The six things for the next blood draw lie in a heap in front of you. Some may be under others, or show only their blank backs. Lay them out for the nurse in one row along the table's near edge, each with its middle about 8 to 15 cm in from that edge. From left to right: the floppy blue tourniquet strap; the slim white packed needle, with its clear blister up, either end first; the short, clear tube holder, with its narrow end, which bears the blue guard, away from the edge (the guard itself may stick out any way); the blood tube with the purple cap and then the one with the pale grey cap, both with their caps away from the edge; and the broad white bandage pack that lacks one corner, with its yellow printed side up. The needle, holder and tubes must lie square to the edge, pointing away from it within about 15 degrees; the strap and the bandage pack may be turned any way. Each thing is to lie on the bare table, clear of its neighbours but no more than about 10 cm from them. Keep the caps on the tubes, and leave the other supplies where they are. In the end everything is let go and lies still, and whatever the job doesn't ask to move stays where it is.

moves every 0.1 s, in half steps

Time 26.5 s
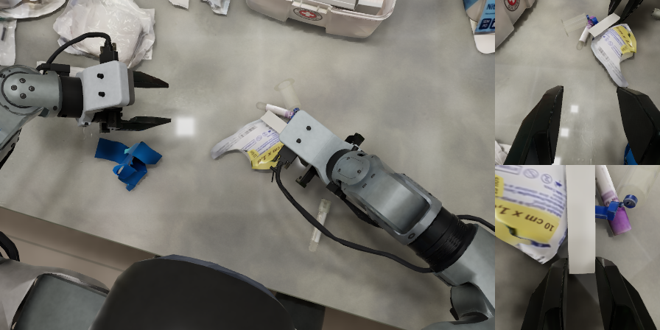C585 R519674275466588534562494578018e563619229 L471651284582557507508501400041e413613241

R496438495500498521490
R480428495502498543490
R468422499504496559490
R461418503508496579490 L521488494492502479500
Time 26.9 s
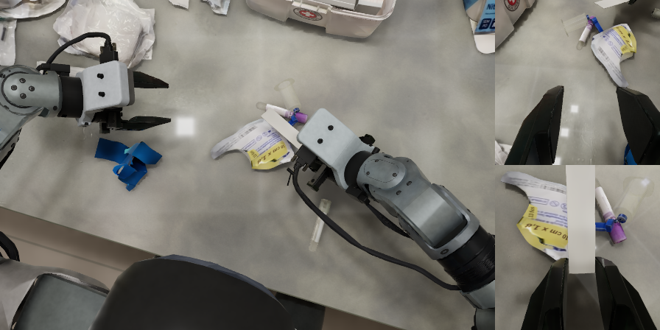C585 R517663273445576533561510579018e567616223 L471651284583556507508501400041e414614241

R454414507511492590490 L542476486484504459500
R455408511519492596490 L568460474470506432500
R460406513524494597490e483564463 L580452467462510417500
R463410509527494594490e470578469 L590446464455516409500
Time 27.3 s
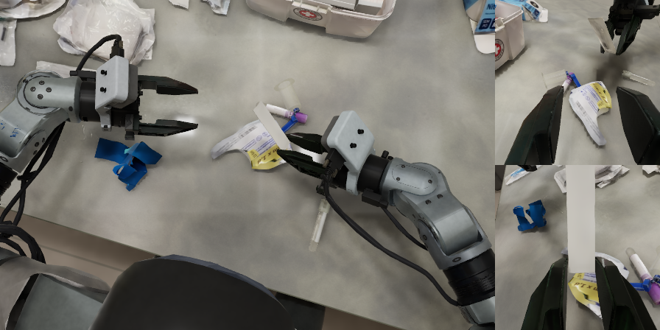C585 R508651273411531534544536582018e566623215 L483643280598517497500483401041e417626241

R472410512532498589490 L589446462453520409500
R488430510530502568490 L572458467459520429500
R495446504524502554490 L557466473468516445500
R499464502514502534490 L534480482480512466500
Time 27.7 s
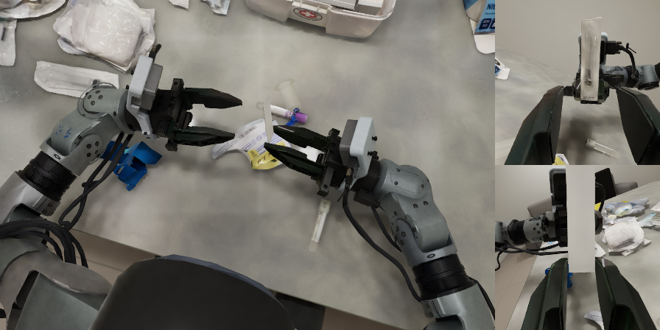C585 R504641274407489535529537588018e560634213 L495636276596473490481466408041e426639243

R501476502509502523490 L523488485486508479500
R502486501503502512490 L510496491493506491500
R502492499502500508490 L509496493498504494500
R502494499 L507498494
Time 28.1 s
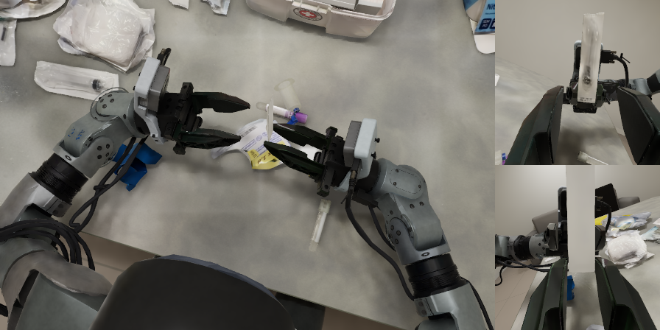C585 R504639274408483535527536589018e559636213 L496635276594468489477463410041e428641242

R500494500 L507496494
R500494500 L507496494
R500494500 L507498494
R500496500 L505498495
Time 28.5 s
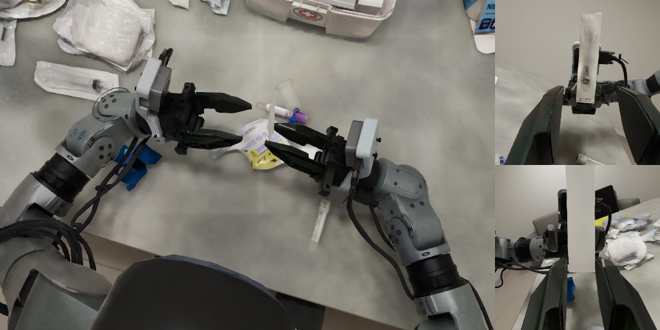C585 R505639274408482535527537589018e559636213 L497635275594467489476464410041e428641243

R499496498 L503500495
R500498500
hold
hold
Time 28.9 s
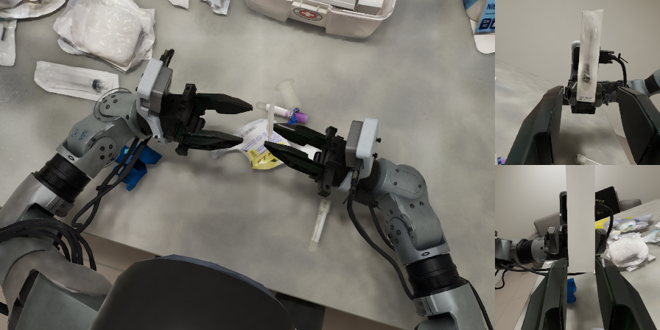C585 R505639274408481535527537589018e559636213 L497635275593466488476463410041e429642243

hold
L510496499501500498500
L520492498502498493500
L529490498502498493500
L532488497500498494500
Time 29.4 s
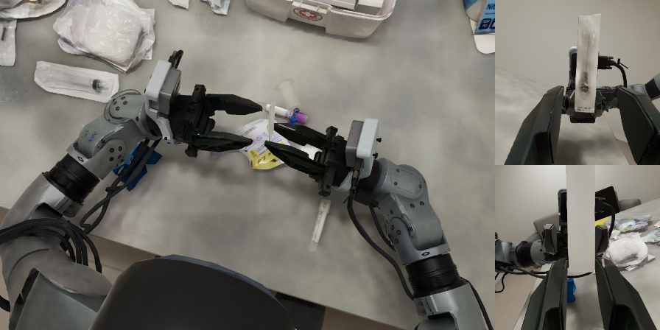C585 R505639274408481535527537589018e559636213 L500633275592463488475465410041e431643243

L529490498
L524494497
L514498498
L508500500
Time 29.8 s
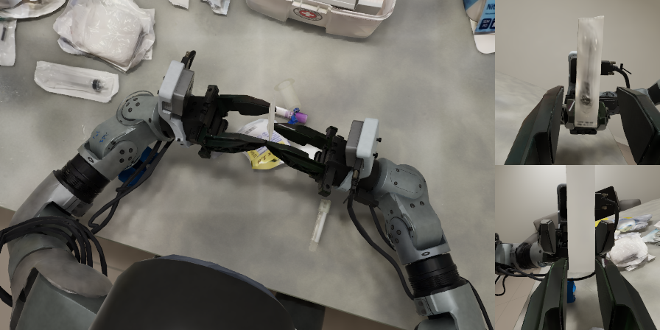C585 R505639274408481535527537589018e559636213 L504632274592461489474466410041e433644244

L504500501
hold
hold
hold
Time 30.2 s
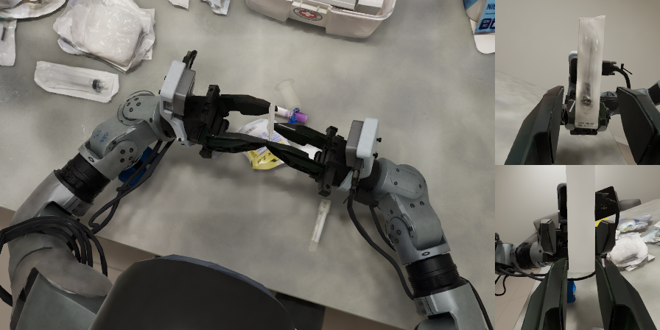C585 R505639274408481535527537589018e559636213 L504632274592462489474466410041e433644244

L502500499500498500460
L500500500500500500460
L500500500500500500474
L499500496500502500482
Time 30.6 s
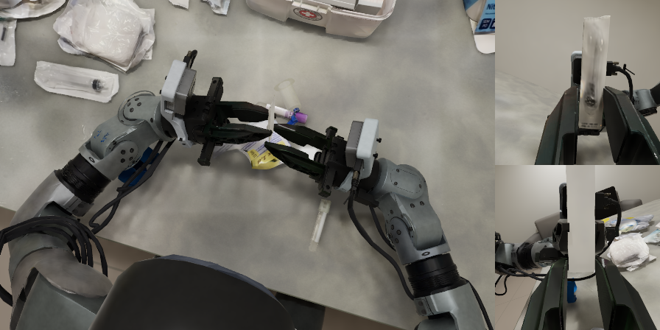C585 R505638273408481534526536589018e559636213 L505632275592462490475465409018e433644244

L499500498500500500483
L499500498502500499483
R498500501498502499525
R500500500499502498525
R499500498500500500519
hold
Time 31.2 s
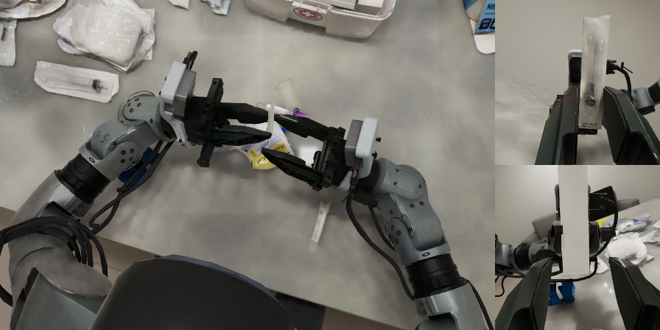C585 R505638274408482536527537589041e559636213 L504632274592462488474466409018e433644244

hold
hold
hold
R513502494
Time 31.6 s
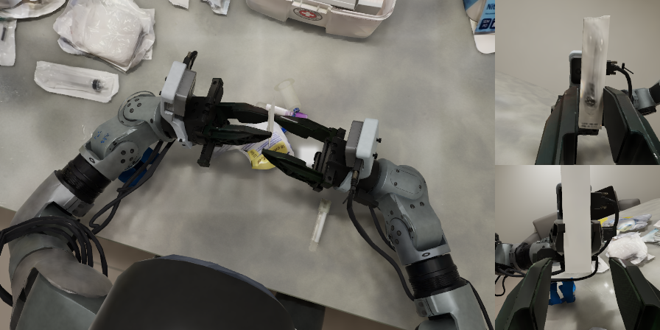C585 R505639273408482535527537589041e559635212 L505632274592462489475466409018e433644244

R526506490
R554514487501502487500 L490508501504502505490
R572520484502506477500 L482514501508504512490
R596528481500512450500 L475526499520512527490
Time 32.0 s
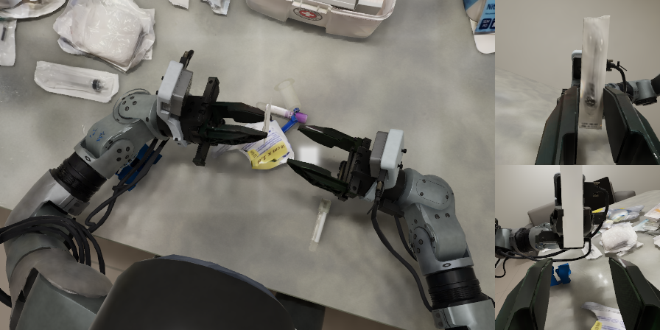C585 R515642271408491537532534588041e563631208 L503633274593467486475468409018e431642245

R609534481499514432500 L474534495531518541490
R617540479498516411500 L474542491545526556490
R622544484496518405500 L476548488554530566490
R604536487497516418500e516430468 L477552484562534570490
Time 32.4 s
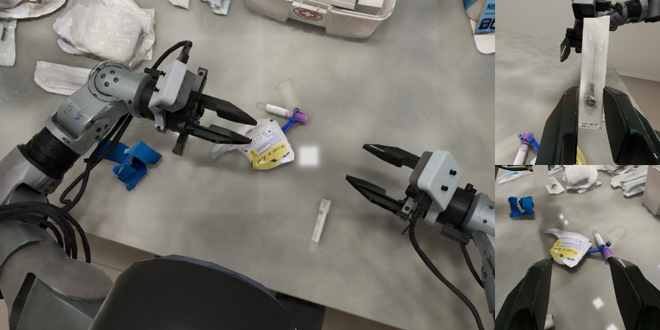C585 R535648266419537545553515584041e570616201 L499640273594506467468486406018e427634251

R583528493498512434500e506454477 L476554480563536569490
R553518497499508459500 L469554480567538566490
R540508503500506471500 L464556483568540564490
R521504502500504485500 L460556484570544557490
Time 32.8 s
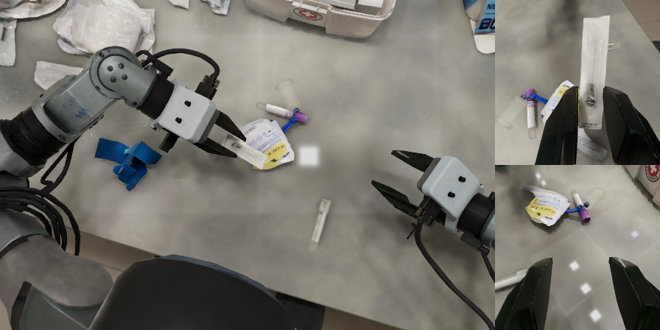C585 R543651265431555547558503582041e570611199 L494648269573554459448507415018e426625256

R517504501499502490500 L456556485571548552490
R513502501500502494500 L451554487571556544490
R511502503 L449552488569564538490
R511502503 L444548487561574530490
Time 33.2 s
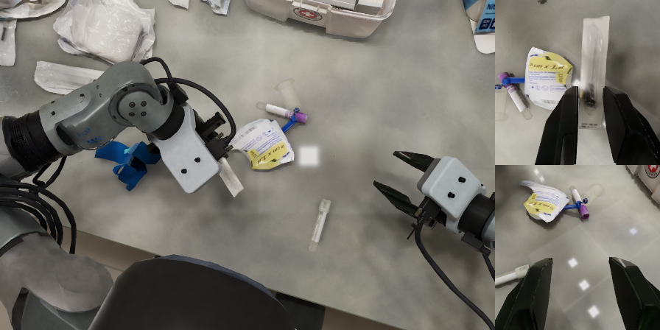C585 R543651265432556547558503582041e570610199 L486658265542585468419520445018e425621258

R511500503 L442546487554580528490
R509500502 L438542488541586526490
R507500502 L438538488532590526490
R504500501 L443540489519580524490e513490515
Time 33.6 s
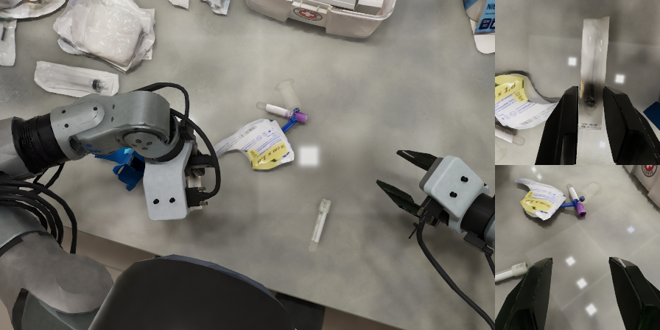C585 R544651265433557547558501581041e571610199 L477665261515596475401515498018e426621259

L452544491510566522490e516490518
L462550492502544520490
L474556491497528518490
L485546498498512513490
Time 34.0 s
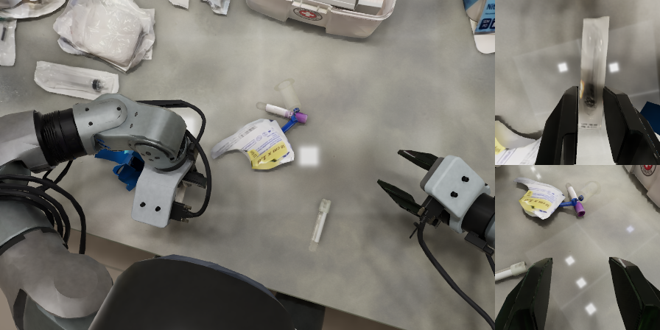C585 R545651265433557548559501581041e571610199 L472673260498597475404505526018e429621262

L488538503499504511490
L491522505500500508490e510488512
L493514506e506480515
L493508504
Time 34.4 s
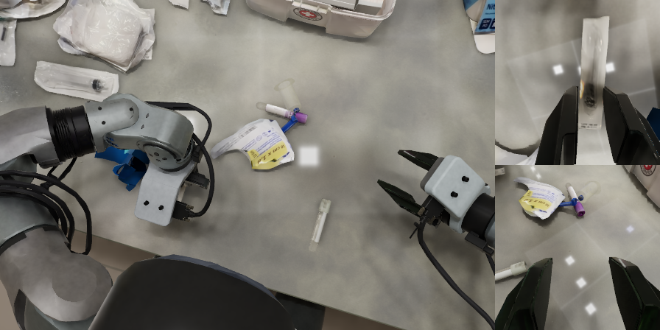C585 R545651265433557548559501581041e571610199 L471677260494597475404502529018e431621263

L494506500
L495502505
L496500507
L496500507
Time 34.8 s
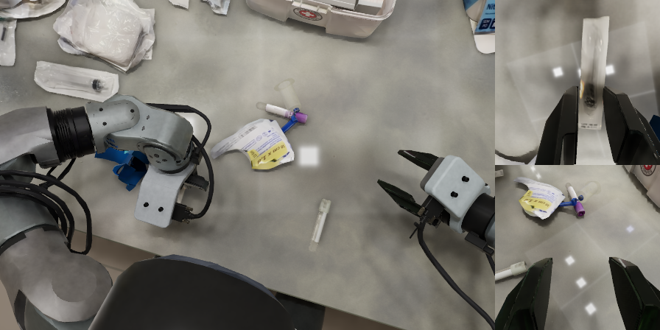C585 R545651265433557548559501581041e571610199 L471677259494596474404502528018e431621263

L498500507
L497500505
L499500504
hold
hold
